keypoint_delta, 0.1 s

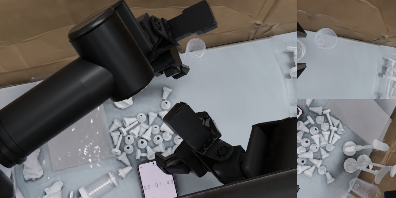R 54 822 113, -43 82 38, 67 1 74, 99. L 63 798 272, 43 89 13, 32 -1 -95, 41. Camera 921, 0 97 23, 100 0 0

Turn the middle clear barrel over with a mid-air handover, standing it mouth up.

R500501500498500498504500504 L500507504497500505502500493
